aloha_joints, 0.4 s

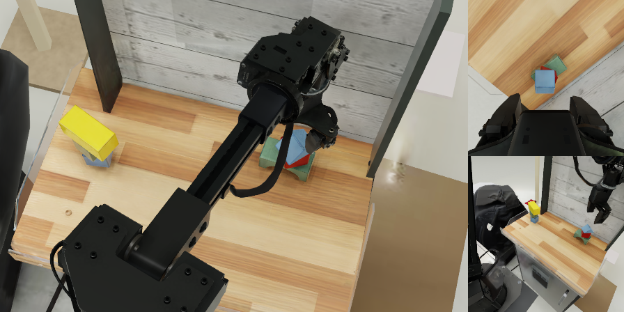R joints -18 18 -5 1 76 -154, 355 -110 133, 2 0 -100, 69 72 2, 55. Camera 6 -120 846, 38 9 -92, 23 -97 0
[-0.309, 0.317, -0.082, 0.026, 1.319, -2.696, 0.98]

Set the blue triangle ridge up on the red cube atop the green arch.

[-0.308, 0.303, -0.074, 0.020, 1.302, -2.681, 0.99]
